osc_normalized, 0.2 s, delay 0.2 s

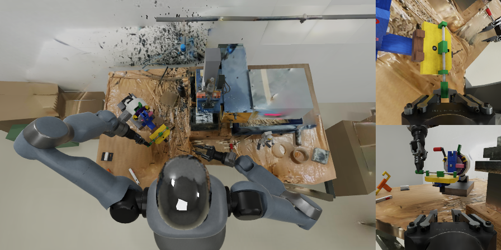R 300 -40 77, 36 92 -16, 93 -37 -1, 27. L 312 218 135, -16 -51 -84, -61 -62 50, 14. Camera -16 -15 1283, 36 1 -93, -1 -100 -1

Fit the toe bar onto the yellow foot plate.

[0.000, 0.000, 0.000, 0.000, 0.000, 0.000, 0.48, 0.018, -0.014, 0.004, 0.000, 0.000, 0.000, 1.00]
